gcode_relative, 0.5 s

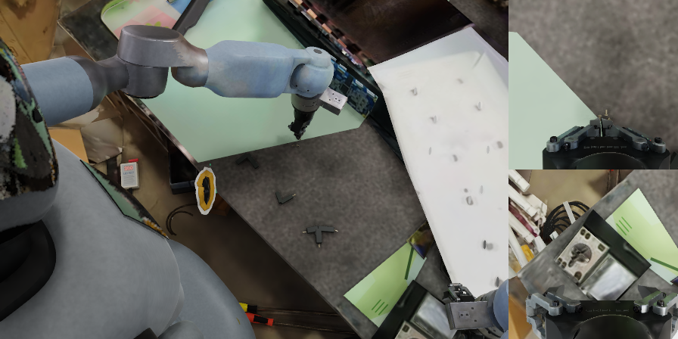R 459 -420 141, 0 0 -100, 62 78 0, 103. L 579 140 28, 0 0 -100, -94 -34 0, 3. Camera 105 -222 1100, 27 31 -91, 76 -65 0

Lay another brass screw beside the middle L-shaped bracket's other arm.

T1 G91 G1 X0.0 Y0.0 Z0.0 A0.0 B0.0 C0.0 S103.4
T2 G91 G1 X-104.7 Y-43.3 Z11.8 A0.4 B0.1 C-28.8 S0.2
